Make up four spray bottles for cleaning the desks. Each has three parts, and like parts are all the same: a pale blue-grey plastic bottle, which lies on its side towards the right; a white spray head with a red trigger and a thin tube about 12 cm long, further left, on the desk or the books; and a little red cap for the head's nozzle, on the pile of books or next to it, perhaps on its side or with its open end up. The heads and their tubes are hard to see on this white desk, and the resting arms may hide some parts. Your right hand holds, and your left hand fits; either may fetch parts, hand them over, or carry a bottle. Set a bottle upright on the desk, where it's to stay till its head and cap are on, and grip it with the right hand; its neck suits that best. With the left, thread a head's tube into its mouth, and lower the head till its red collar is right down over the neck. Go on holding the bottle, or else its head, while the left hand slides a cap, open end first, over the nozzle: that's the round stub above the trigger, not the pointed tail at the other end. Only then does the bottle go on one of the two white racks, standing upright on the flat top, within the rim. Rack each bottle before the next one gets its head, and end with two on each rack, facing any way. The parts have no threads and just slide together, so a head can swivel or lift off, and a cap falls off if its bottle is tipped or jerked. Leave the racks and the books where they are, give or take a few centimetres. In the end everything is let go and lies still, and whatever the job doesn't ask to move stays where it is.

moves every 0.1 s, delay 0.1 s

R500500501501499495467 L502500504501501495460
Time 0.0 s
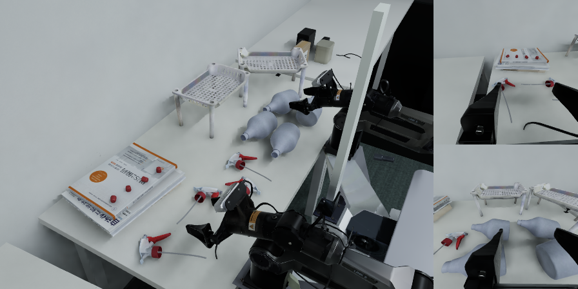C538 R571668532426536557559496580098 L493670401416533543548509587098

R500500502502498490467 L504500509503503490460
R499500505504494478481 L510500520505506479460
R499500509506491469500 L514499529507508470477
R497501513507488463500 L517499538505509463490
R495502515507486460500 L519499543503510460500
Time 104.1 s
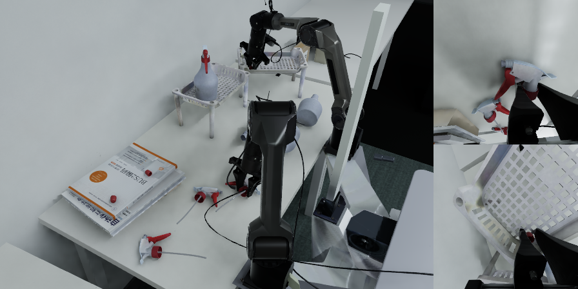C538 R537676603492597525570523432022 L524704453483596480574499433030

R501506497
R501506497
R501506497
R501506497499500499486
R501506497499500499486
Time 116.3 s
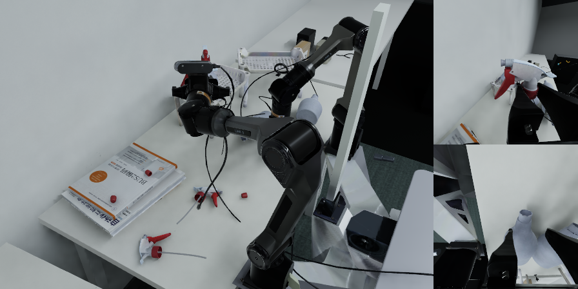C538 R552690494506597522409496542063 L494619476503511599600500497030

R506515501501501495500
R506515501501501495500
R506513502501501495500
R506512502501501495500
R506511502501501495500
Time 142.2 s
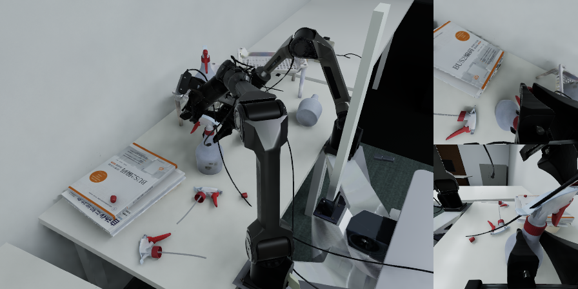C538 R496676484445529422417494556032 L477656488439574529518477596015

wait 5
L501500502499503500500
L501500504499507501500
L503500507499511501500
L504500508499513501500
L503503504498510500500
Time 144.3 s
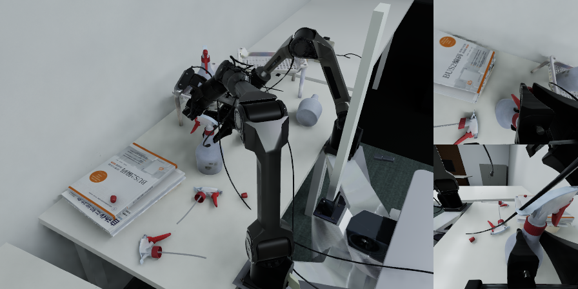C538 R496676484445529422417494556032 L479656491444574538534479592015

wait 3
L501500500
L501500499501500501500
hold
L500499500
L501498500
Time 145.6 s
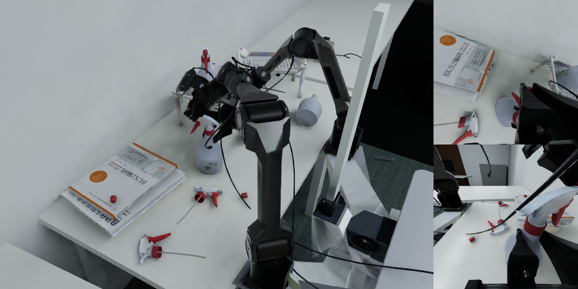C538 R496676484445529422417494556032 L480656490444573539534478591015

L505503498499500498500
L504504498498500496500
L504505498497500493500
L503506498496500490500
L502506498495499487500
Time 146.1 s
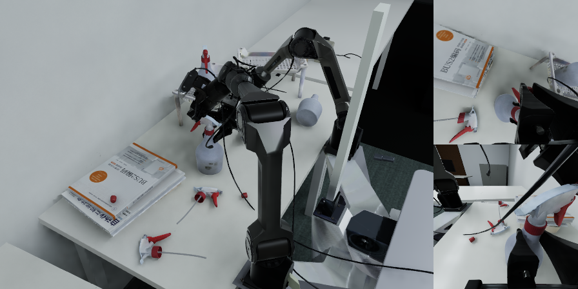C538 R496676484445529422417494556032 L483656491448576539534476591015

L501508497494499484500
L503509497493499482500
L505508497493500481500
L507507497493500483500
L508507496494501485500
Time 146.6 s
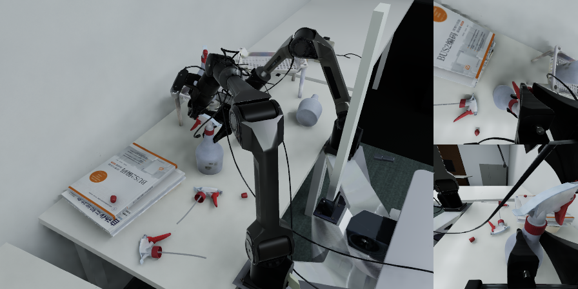C538 R496676484445529422417494556032 L483657490465587534528475593015

L506506497495500490500
L504506498496500494500
L502505499497500497500
L501505499
L501505499
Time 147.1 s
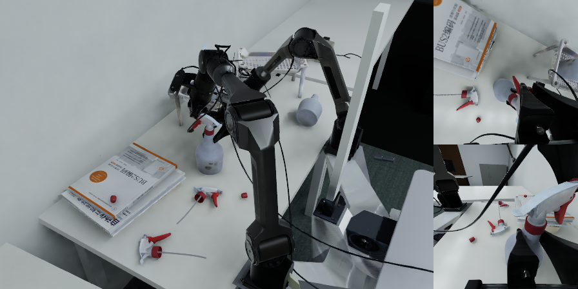C538 R496676484445529422417494556032 L485657490473591531525475594015

L500505499
L500504499
L500503500
hold
hold
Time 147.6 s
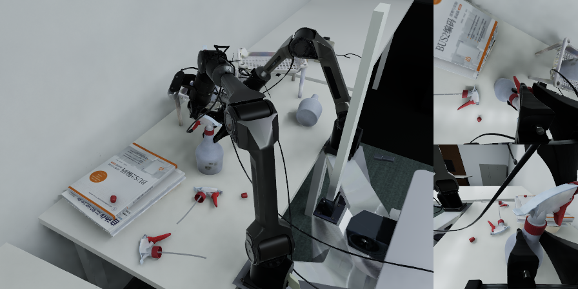C538 R496676484445529422417494556032 L485658489474592530525476594015

hold
L499502500500500499500
L497504501499500497500
L495505501499500496500
L495505501498500496500
L497503501499500497514
L498502500499500499513
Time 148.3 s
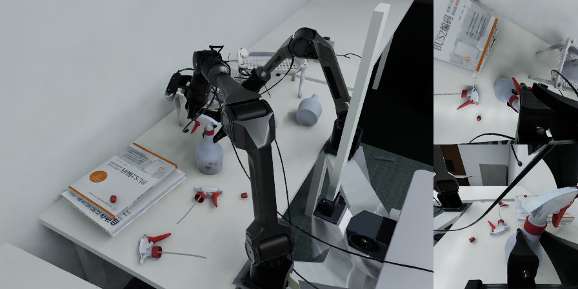C538 R496676484445529422417494556032 L483659490478593529524476594019

L499501499500500500508
L499500500
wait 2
L499496499
L499492498501500502500
L498488498502500505500
L497483497503500507500
L495479497504500511500
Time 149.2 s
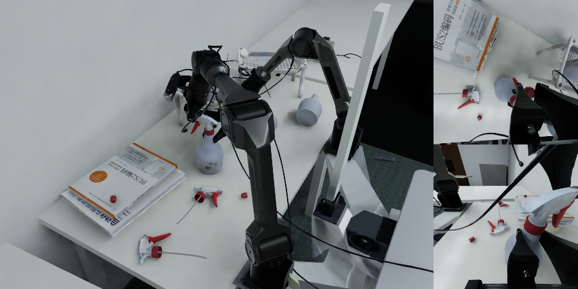C538 R496676484445529422417494556032 L483659489478593528524477594027

L493476498505500514500
L496482500505500511500
L499488501503500507500
L500493502502500503500
L501495502
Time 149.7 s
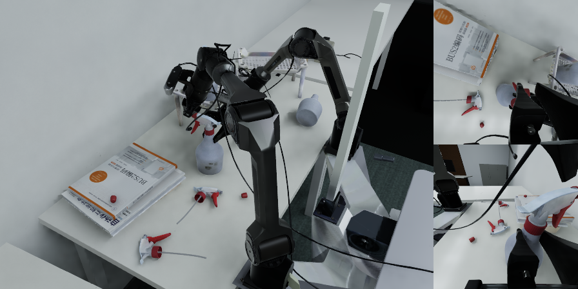C538 R496676484445529422417494556032 L481654488467589531527477594027

L501496502
L501496502
L501496502
L501496501
L501497500
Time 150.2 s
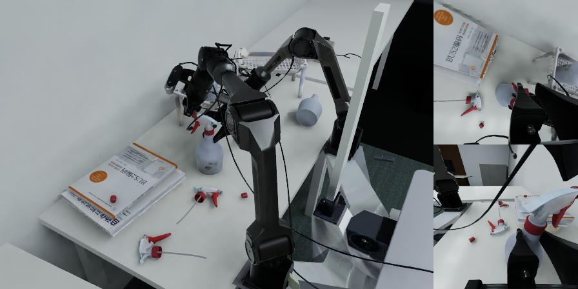C538 R496676484445529422417494556032 L481653488466589532527477593027

hold
hold
hold
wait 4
L496497497501500502500
L493494494502499504500
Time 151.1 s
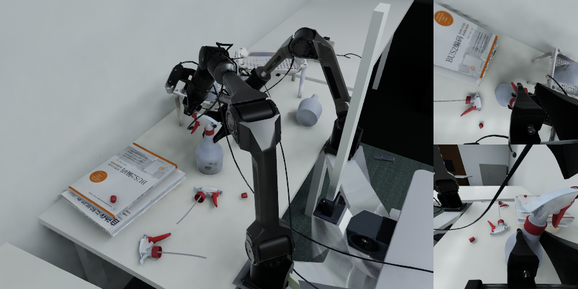C538 R496676484445529422417494556032 L481652488466588533527476593027

R500499501 L487492487501501507500
R500497501 L482490480499503509500
R503487503 L482496476494510507500
R506477506501502500490 L483503474489515505500
R514459513500505501490 L487509473485519502500
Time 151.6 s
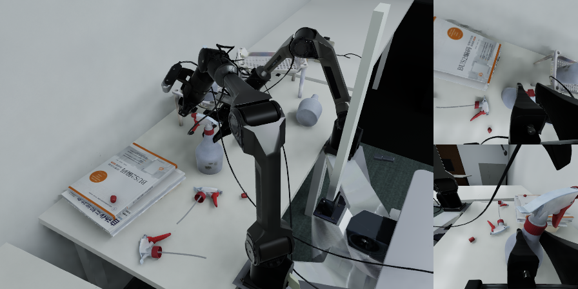C538 R496676485445531423418494556032 L477650482460585533535481592027

R522445520499507501490 L493513474484521500500
R531432527496511502490 L497514473484523498500
R537428532494514503490 L499514472484524497500
R540434535494516503490 L501513473486525496500
R540440536494518503490 L502512474487525495500
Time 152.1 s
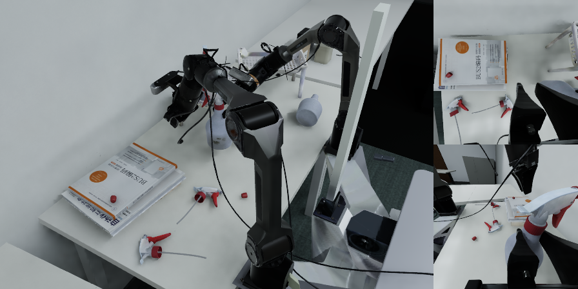C538 R505658498432535436429491570032 L474654472468591527562499578027

R536448536495518503490 L505514477487525496512
R533453536495519503490 L507517480488525496512
R527459537496520503490 L511524484487524497506
R522464538496521502490 L513530487486523498500
R517468542496522503490 L515533489485522498500
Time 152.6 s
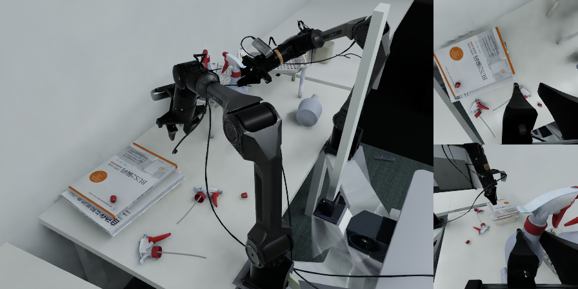C538 R518641519413533463458490590032 L476661464480596519586508550039

R513470545496522503490 L515535490484522498500
R509471549497523503490 L516536490483523498500
R506470552498523504490 L515536488483523499500
R503471553498521504490 L515535486483523498500
R501472551498520505490 L515534485484523498500
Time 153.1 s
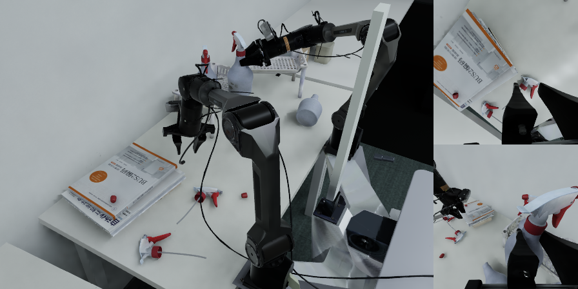C538 R521635541406533494490490599032 L481672460484598507597514522039

R496476547498517505490 L515533485484523498500
R491481545498515505490 L514532485484523497500
R484485541498511505490 L513531485485523497500
R479488538498509505490 L514530484485523497500
R473492529497505505490 L513529484486523496500
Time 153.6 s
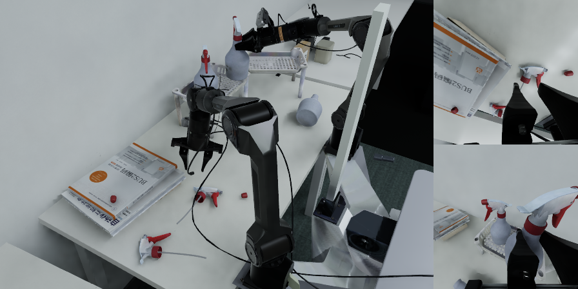C538 R518632563407532518515489598032 L487683454487599492599512489039

R470495521498503506490 L513527485486522496500
R473502511498500506490 L509521488489517496500
R477506504499498506490 L507516490492513497500
R484510498499497506490 L504510493495507498500
R490512495499497506490 L502507495496504499500
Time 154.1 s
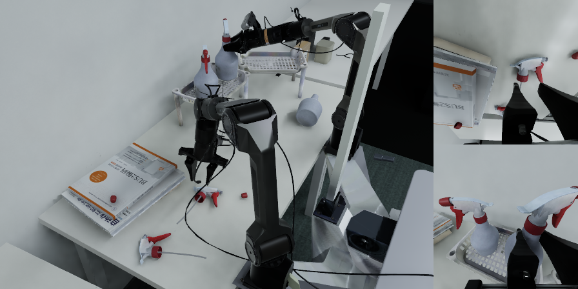C538 R508641574409533525523490597032 L491690450487598482593506463039

R494512493499497506490 L502505497497502499500
R496511491499497506490 L502505497497501498500
R495503490499496506490 L502505497497501498500
R495500489498496506490 L502505497497501498500
R496501490498496505490 L501504499
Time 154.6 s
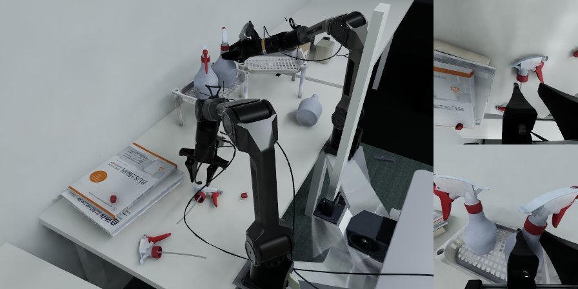C538 R508647575409532527524488596032 L491691449487597482592506462039

R496501490497496504490 L501502499
R496501490497496504490
R497500490496496503490
R497500490496497503490
R497500491496497503490
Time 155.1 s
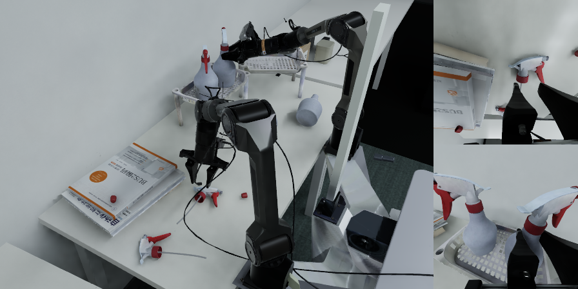C538 R507647575408530526524488596032 L491692449487597481592504461039

R497500491497497503490
R497500491497497503490
R498500493497498502490
R498500496
R499500497
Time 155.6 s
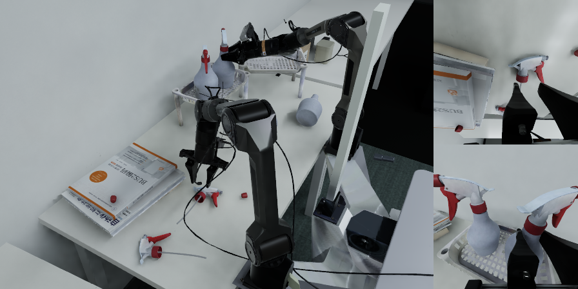C538 R507648573407529524522490597032 L491692449487597480592504461039

R499500498
hold
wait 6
R500500500500500500514
R500499501
hold
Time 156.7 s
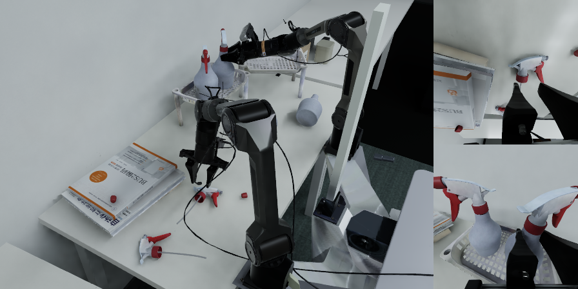C538 R507648572407529523521492597039 L491692449487597480592504461039

R501494503502500501492
R501494503502500501493
R501494502
R500495501502500501515
R500495501502500501515
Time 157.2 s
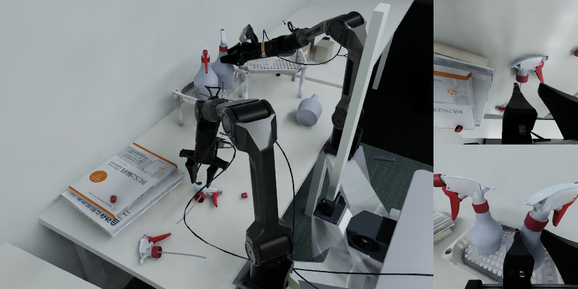C538 R507649572407530522521493598042 L491692449487597480592504461039

R500495501502500501508
R500495501
R500495501
R500496501
R500496501
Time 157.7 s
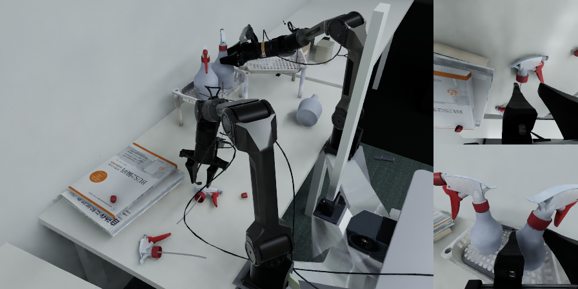C538 R507649572407530522521492598053 L491692449487597480592504461039

R500496501
R500496501
R500497501
R500497500
hold
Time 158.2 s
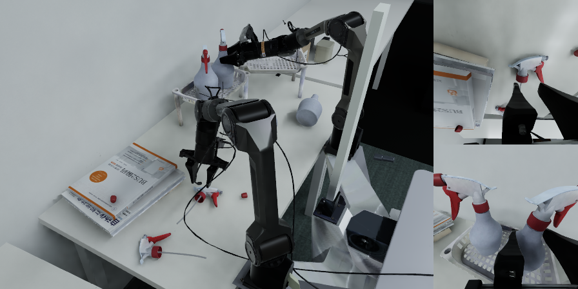C538 R506649572407529522521492597053 L491692449487597480592504461039

hold
hold
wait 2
R505499499 L499507499
R509498498 L499513498500500499500
R521498495 L498525496499499498500
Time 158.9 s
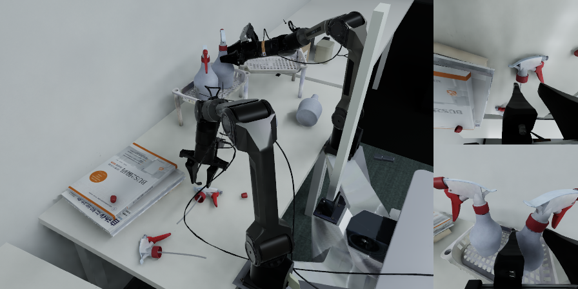C538 R507646572407527523522491597053 L492693449488597479592503461039

R531499491499499501500 L498534494499499497500
R543500489499500503500 L498532494499499497500
R549499488499501505500 L498526495499500498500
R548508500496512501511 L498516497
R543517511493521496511 L499510498
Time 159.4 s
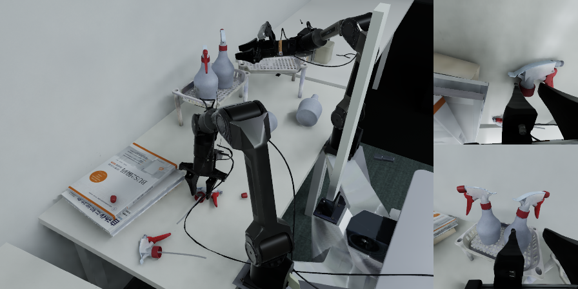C538 R522644570406523526525493597056 L491703447491597477592500462039

R542525521487530493505 L499505498
R544531528483536492500 L499504498
R547533527478538495500 L499503498500500500494
R547533522475538497500 L499503498500500500494
R547532516473536500500 L499503498500500500488
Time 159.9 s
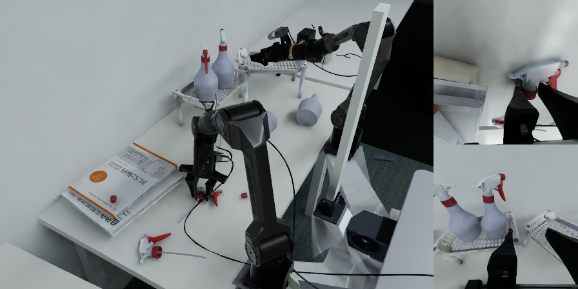C538 R540651579426535558563506577063 L491704447491597477592499462036

R546532511472535501500 L499502499500500500488
R544531505470534504500 L499501499500500500488
R543531501469532505500 L500501499500500500494
R542530497468530505500 L500501499500500499494
R541528495467529505500 L500501499500500499494
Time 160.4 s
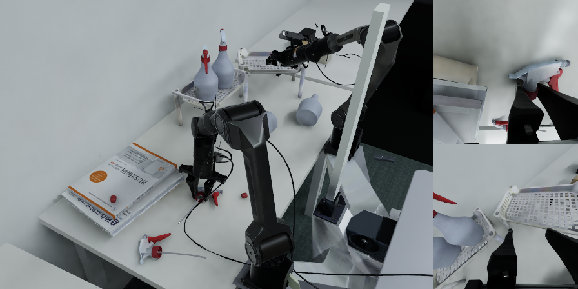C538 R560662584459560568591533525063 L491704447491597477592499462030

R543530491464525503500 L500501499500500500504
R545532487462522502500
R548536480459514500500
R550539475456507500500
R550536469456498504500
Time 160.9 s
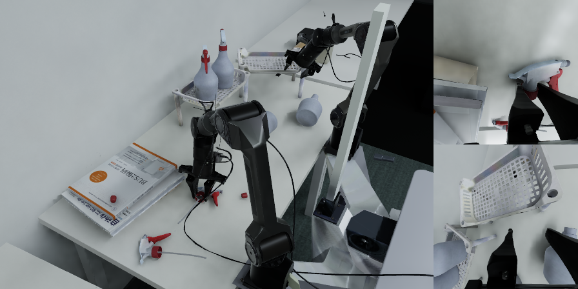C538 R578671581474585546590538480063 L491704447492597477592499462030

R549532465457493509500
R536523469468491510500
R523515475477491510500
R509509483487494507500
R502505489492496504500
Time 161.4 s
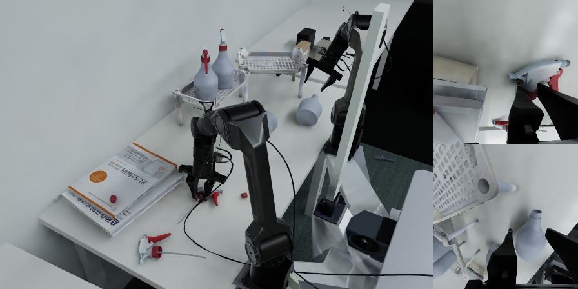C538 R595679574465594505588535468063 L491704447492597477592499462030

R499504492495498502500
R498504493496498501500
R498505493496499501500
R498505493496499501500
R499504494496499501500
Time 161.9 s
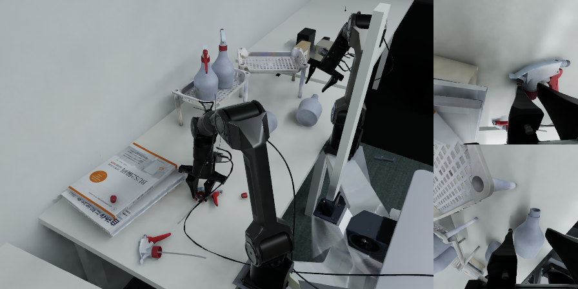C538 R596680573463593502588535469063 L491704447492597477592499462030

R499503495497499501500
R499502496
hold
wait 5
R501507500498500500500
R501513500497500499500
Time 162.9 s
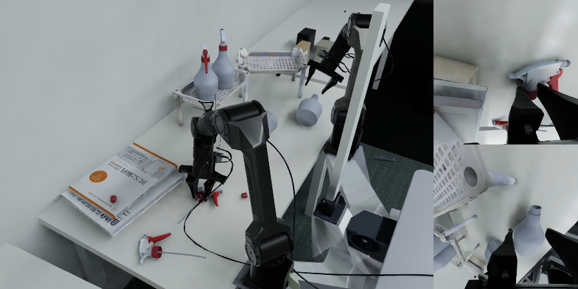C538 R595681571463593499588535469063 L491704447492597477592499462030

R501521500495500499500
R502525501495500498500
R502524502495499498500
R502520502497499498500
R502516502498499498500
